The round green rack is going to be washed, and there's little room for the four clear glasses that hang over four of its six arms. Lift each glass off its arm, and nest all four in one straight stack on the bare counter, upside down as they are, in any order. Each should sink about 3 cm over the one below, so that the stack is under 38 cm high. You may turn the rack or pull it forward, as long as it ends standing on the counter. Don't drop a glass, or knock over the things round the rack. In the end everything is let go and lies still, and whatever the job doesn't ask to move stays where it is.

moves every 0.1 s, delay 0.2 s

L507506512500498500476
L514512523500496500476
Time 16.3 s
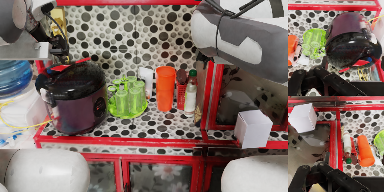C533 R553588410503588548400498509087e559544259 L431585420504586551400501507088e435546267

L521517535500493500479
L520515531499494500490
L522516534499494499500
L523515537500493498500
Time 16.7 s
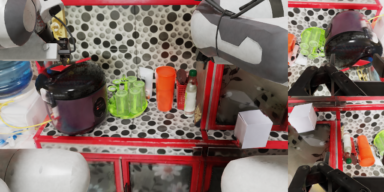C533 R553588410503588548400498509087e559544259 L434588424502586551400500504064e436542271

L526513542500492497500
L521509534500494498500
L521509536500494498500
L522510539500493498500
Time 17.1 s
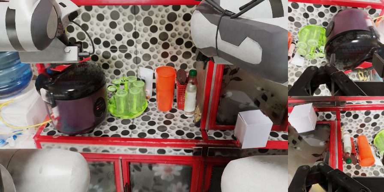C533 R553588410503588548400498509087e559544259 L439593431499586551400499499064e438535279

L524512543501492498500
L518509536500493498500
L517511538500493499500
L517511540500492499500
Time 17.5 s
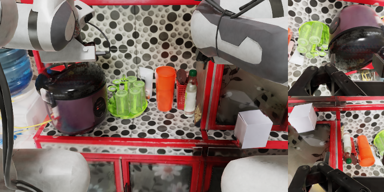C533 R553588410503588548400498509087e559544259 L446598441496587550400500493064e441527291

L520512545501491499500
L515509537501493500500
L515510539501493500500
L516511541501492500500
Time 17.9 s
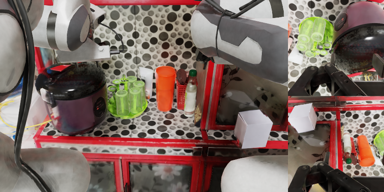C533 R553588410503588548400498509087e559544259 L452602449494587549401501487064e444522303

L519513545501492500500
L516509537501494500500
L517511540501493499500
L517511542501493499500
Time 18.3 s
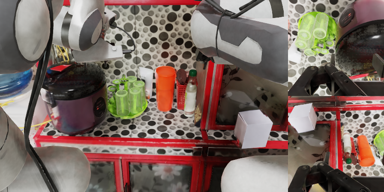C533 R553588410503588548400498509087e559544259 L457606457491587548402500482064e447520314

L520513546502492500500
L517510539502494499500
L518512541501494499500
L518513543501493498500
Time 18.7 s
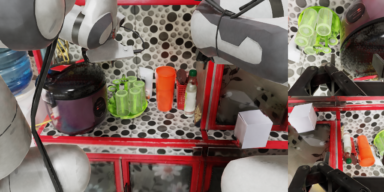C533 R553588410503588548400498509087e559544259 L463611467487588546403499475064e448518328

L520515547501492499500
L516511537501493499500
L514515538500492499500
L512517540500491499500
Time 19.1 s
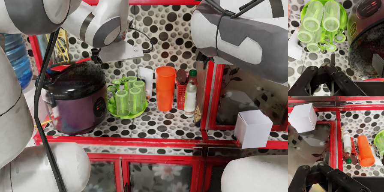C533 R553588410503588548400498509087e559544259 L468616476485587546404500470064e447519341

L512519544500491499500
L511515537500493499500
L510518538499492499500
L510521539499491499500
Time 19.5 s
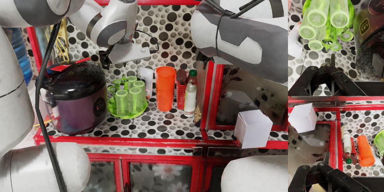C533 R553588410503588548400498509087e559544259 L472622485483588545407500464064e444522354

L510522541500491500500
L508518536500493500500
L506518533500493500500
L503515530501493500500
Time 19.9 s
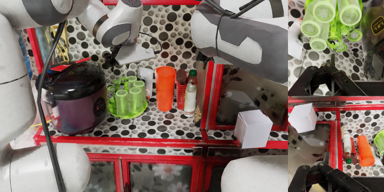C533 R553588410503588548400498509087e559544259 L475628494481588543409500458064e442527366

L502511527501494501500
L502509524501495501500
L502507520501495501500
L502505518501496501500
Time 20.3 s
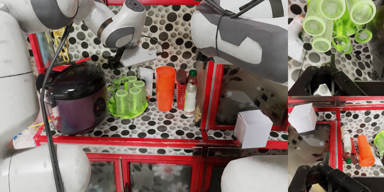C533 R553588410503588548400498509087e559544259 L476634500480589541411501454064e442532375

L501503516502496502500
L500502515502496502500
L500502514501496502500
L500502514501496501500
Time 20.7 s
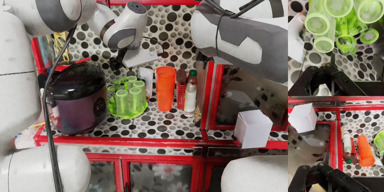C533 R553588410503588548400498509087e559544259 L477637504479589540412501452064e442536379

L500501512501497501500
L500499509502497501500
L499498507502498502500
L499496506502498502500
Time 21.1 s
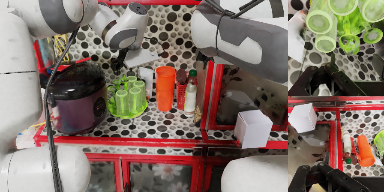C533 R553588410503588548400498509087e559544259 L477638506478589539413501451064e442537381

L499496505502498502500
L499495505501498502500
L499497504
L500498503
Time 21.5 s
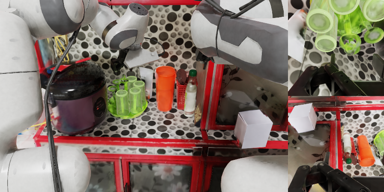C533 R553588410503588548400498509087e559544259 L477638507478589540413501450064e443538382

L500500502
hold
hold
hold
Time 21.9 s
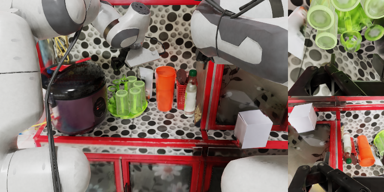C533 R553588410503588548400498509087e559544259 L477638508476588540414500449064e443538382

hold
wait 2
L499510501500498500500
L498520503500496500500
L498532503500496500500
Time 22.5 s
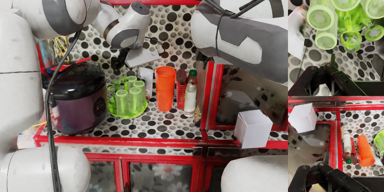C533 R553588410503588548400498509087e559544259 L477638508476588540414500449064e443538383

L500540503
L502538503
L503533504
L504520505502501497500
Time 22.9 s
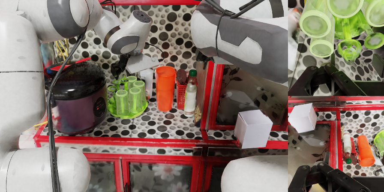C533 R553588410503588548400498509087e559544259 L475646507473588538416498445064e444541386

L504510506502502497500
L504502506502502497500
L504499505502501498500
L504499504502501498500
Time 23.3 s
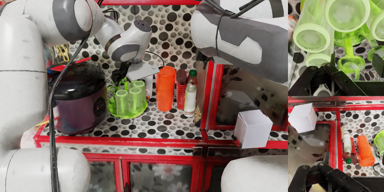C533 R553588410503588548400498509087e559544259 L475653507472589537417497445064e445544389

L504500503502502498500
L503500502
hold
L500502499500500499460
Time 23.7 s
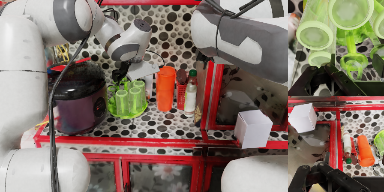C533 R553588410503588548400498509087e559544259 L476653509474588539416499445064e445544389

L500502498500500500460
L500501497500500500460
L500500497500500500460
L500500497500500500460
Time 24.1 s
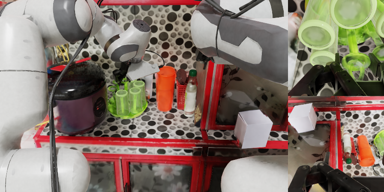C533 R553588410503588548400498509087e559544259 L476653509475588540416500446047e445545389

L500500497500500500460
L500500497500500500460
L500500497
L500500497
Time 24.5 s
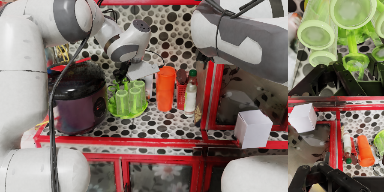C533 R553588410503588548400498509087e559544259 L476653509475588540416500446044e445545389

L500500497
L500500497
L502497495
L504495492499502500490
L507495487499503500490
L510494483499505500490
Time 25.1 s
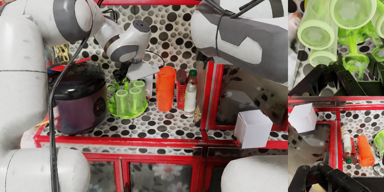C533 R553588410503588548400498509087e559544259 L476653509475588540416500446044e445544388

L512494480499506500490
L513494479499507500490
L512494479499507501490
L511494479499507501490
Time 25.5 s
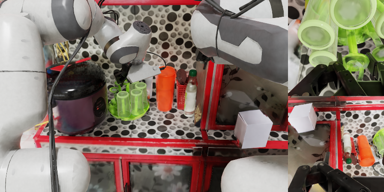C533 R553588410503588548400498509087e559544259 L479653505477588541414501449044e445542386

L510494480499508501490
L510494480500508501490
L509494480500509501490
L508493480499509501490
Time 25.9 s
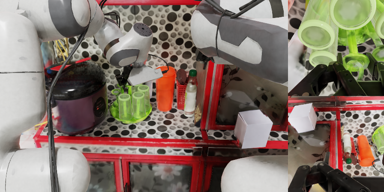C533 R553588410503588548400498509087e559544259 L482653500480588542411501454044e445539383

L507493480499508501490
L506493481499508502490
L505493482499509502490
L505493482499509502490
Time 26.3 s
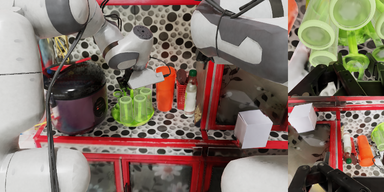C533 R553588410503588548400498509087e559544259 L484653495482588543409502459043e445537380

L504493482499509502490
L503493482500509502490
L502493483500510502490
L502493483500510502490
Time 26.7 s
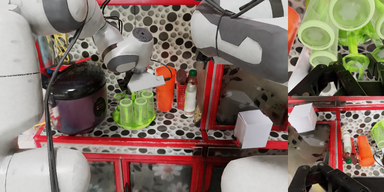C533 R553588410503588548400498509087e559544259 L486653489485588544406502465043e445534377

L500493483499509502490
L500493485499509502490
L499493488500507502490
L499493490500507502490
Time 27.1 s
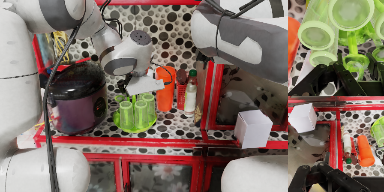C533 R553588410503588548400498509087e559544259 L487653484488588545404502471043e445532374

L499494492500507502490
L498494492500507502490
L498494494500506502490
L497496497500505502490
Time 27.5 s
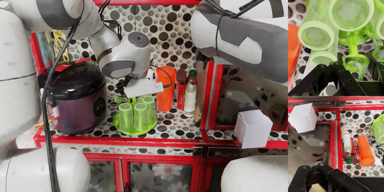C533 R553588410503588548400498509087e559544259 L487653480490589545403502475043e445530372

L497498499500504502490
L498498501500503502490
L497498502500503502490
L497498502500503502490
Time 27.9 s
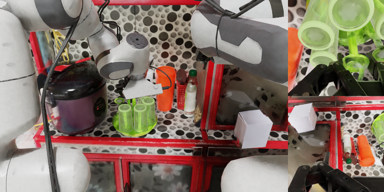C533 R553588410503588548400498509087e559544259 L487653478492588546403502478043e445529370

L497498502500503502490
L497498502500502502490
L497498502500502502490
L497498502500502502490
L497498503500502502490
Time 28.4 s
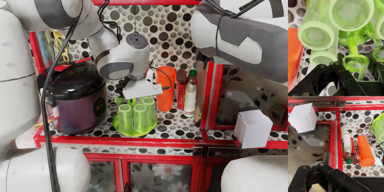C533 R553588410503588548400498509087e559544259 L487653478492588546402502478043e445529370

L497498503
L497498503
L497498503
L498499503
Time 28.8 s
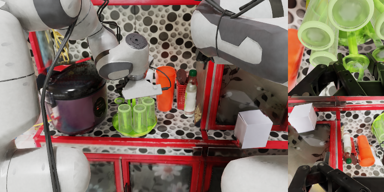C533 R553588410503588548400498509087e559544259 L487653478492588546402502480043e444529370

L498499503
L498499503
L498499503500499501521
L498499503500499501521
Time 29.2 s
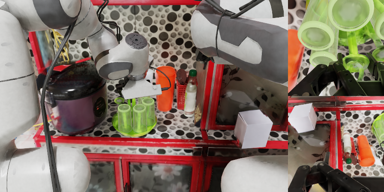C533 R553588410503588548400498509087e559544259 L487653478492588546402502481043e444529370

L498499503500499501521
L502498503500499500514
L505498502500499499505
L506499501
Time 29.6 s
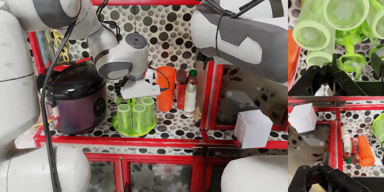C533 R553588410503588548400498509087e559544259 L485653479490588546402499480062e444529370

L506500500
L505501499
L504502499
L503502499
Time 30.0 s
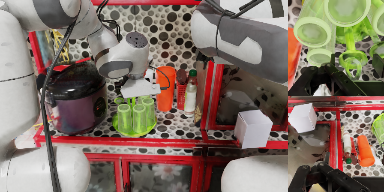C533 R553588410503588548400498509087e559544259 L486653479490588546402499481064e444529370

L502502499
L502502499
L501485500
L500469500
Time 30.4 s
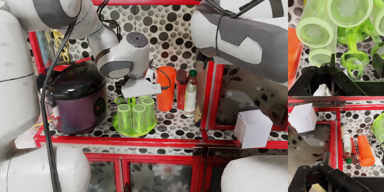C533 R553588410503588548400498509087e559544259 L486653479490588546402500480064e444529370

L499453500
L496442499
L493438496502503502500
L492439493502504502500
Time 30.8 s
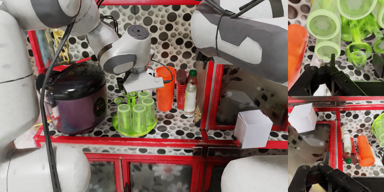C533 R553588410503588548400498509087e559544259 L489648480492589544402502478064e445528368

L497462479501511502500
L501486465500517502500
L502505460499522502500
L503513462500525501500
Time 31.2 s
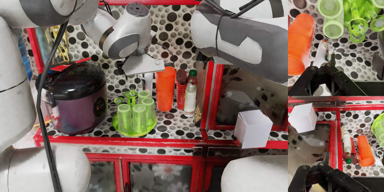C533 R553588410503588548400498509087e559544259 L490631480494589546402503482064e446523358

L499511472501526501500
L497508479502526501500
L496504485503526501500
L496502487503526501500
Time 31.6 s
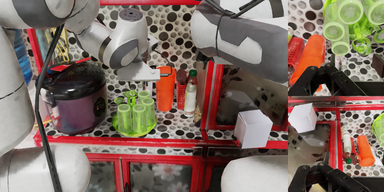C533 R553588410503588548400498509087e559544259 L494634469505591542400501508064e447521351

L497500489504526501500
L498500490504526501500
L498499490504527502500
L498500491504526502500
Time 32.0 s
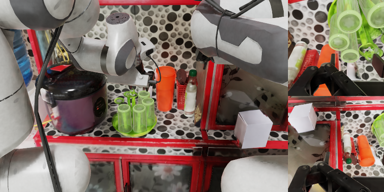C533 R553588410503588548400498509087e559544259 L495636465516591538406503533064e447521349

L496500491503526503500
L495501491502526503500
L494502492502524503500
L495501494501521502500
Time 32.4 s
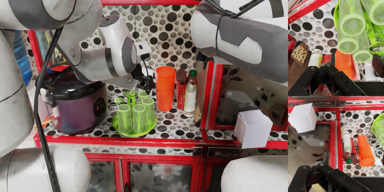C533 R553588410503588548400498509087e559544259 L497638462526590534418503557064e448521348

L496501496501519502500
L496499499501513501500
L495498502501507501500
L495497503501503501500
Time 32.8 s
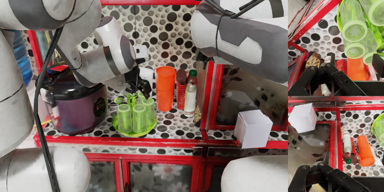C533 R553588410503588548400498509087e559544259 L497639459532591528431502573064e448521348

L494498503
L494498503
L493498503
L494498503
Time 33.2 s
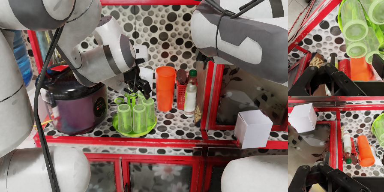C533 R553588410503588548400498509087e559544259 L498639459532591527434501575064e448521348

L496498502
L498499500
hold
hold
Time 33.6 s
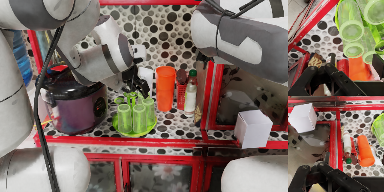C533 R553588410503588548400498509087e559544259 L496639460532591527434501575064e447521348

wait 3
L496515498499503502500
L494530497497505505500
L494531497496505504500
L496539499497503503500
L499543501
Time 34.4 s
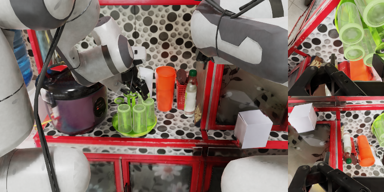C533 R553588410503588548400498509087e559544259 L496640460531591526436500577064e447521349

L501541503
L501539505
L501530505
L501521506
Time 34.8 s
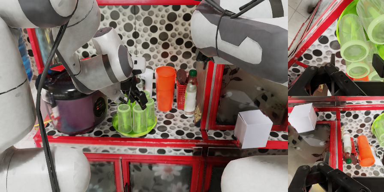C533 R553588410503588548400498509087e559544259 L494651458530593521438502579064e447523356

L502512506
L502506506503499500500
L502504506503499500500
L502503506503499500500
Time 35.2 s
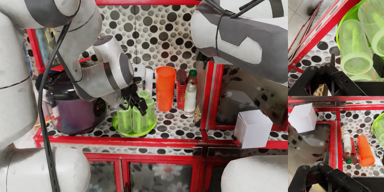C533 R553588410503588548400498509087e559544259 L494658458530593520439502579064e446525361

L502503506
L502503506
L502504504
L502504502
